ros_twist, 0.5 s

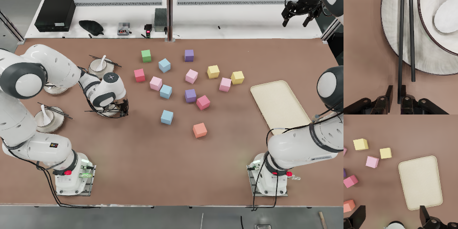R 506 -550 520, -8 0 -100, 3 -100 0, 86. L 325 276 31, 0 0 -100, 100 2 0, 14. Camera -242 -7 1119, 45 0 -89, 0 -100 0

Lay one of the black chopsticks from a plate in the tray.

right_twist: {linear: {x: 0.000, y: 0.000, z: 0.000}, angular: {x: 0.00, y: 0.00, z: 0.00}}
right_gripper: {position: 0.086}
left_twist: {linear: {x: -0.001, y: 0.000, z: 0.000}, angular: {x: -0.01, y: 0.00, z: 0.00}}
left_gripper: {position: 0.014}
